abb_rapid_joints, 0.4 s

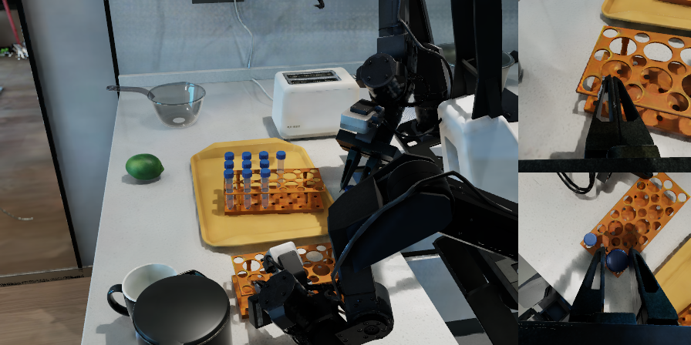R joints 62 110 -56 -17 -21 -1, 267 40 199, 46 48 -75, 73 -68 1, 20. L joints -9 140 -52 -69 -52 34, 429 119 67, 38 -88 -30, -92 -38 -4, 0. Camera 491 745 658, -8 -85 -51, -100 10 0
T_ROB_R: MoveAbsJ [61.8,109.9,-55.9,-17.1,-20.9,-1.0], vmax, fine, tool0;
T_ROB_R: g_MoveTo 20.1;
T_ROB_L: MoveAbsJ [-8.9,139.8,-52.5,-69.3,-51.7,34.0], vmax, fine, tool0;
T_ROB_L: g_MoveTo 0.0;

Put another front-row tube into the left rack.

T_ROB_R: MoveAbsJ [62.0,114.1,-54.0,-24.0,-20.8,-1.0], vmax, fine, tool0;
T_ROB_R: g_MoveTo 9.1;
T_ROB_L: MoveAbsJ [-8.7,140.7,-51.8,-67.9,-50.8,34.1], vmax, fine, tool0;
